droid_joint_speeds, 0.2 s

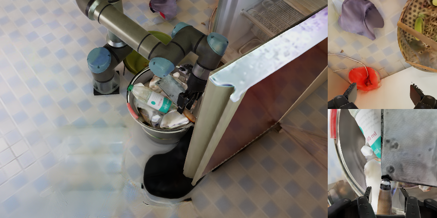R joints 47 -88 95 -97 -120 11, 370 -653 326, -34 -36 -87, 71 51 -49, 49. L joints 73 -126 111 -105 -83 -15, 377 366 443, 50 -1 -87, -1 100 -2, 87. Camera 248 -1149 1339, 3 44 -90, 100 -7 0

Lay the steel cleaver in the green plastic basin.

[-0.04, 0.00, 0.10, -0.13, 0.00, -0.06, 0.50, 0.00, 0.00, 0.00, 0.00, 0.00, 0.00, 0.01]
